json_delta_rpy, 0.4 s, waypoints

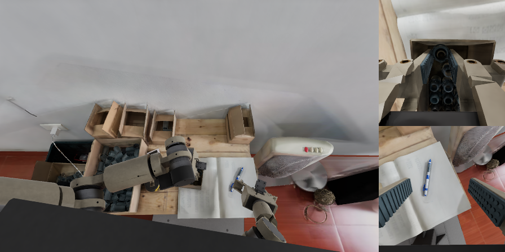R 318 -181 137, 45 -13 -88, -28 -96 0, 76. L 362 24 69, 2 -20 -98, -100 -1 -2, 23. Base. Head 8 62. Camera 174 8 831, 46 10 -88, 14 -99 -3

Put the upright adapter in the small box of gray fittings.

{"right": {"position": {"x": 0.3, "y": -0.4, "z": 0.3}, "rotation": {"roll": -0.3, "pitch": -0.6, "yaw": 0.3}}, "left": {"position": {"x": -0.4, "y": 0.9, "z": -4.9}, "rotation": {"roll": 0.2, "pitch": 0.0, "yaw": 0.7}, "grip": 0.45}, "head": {"pan": -0.1, "tilt": -0.2}}
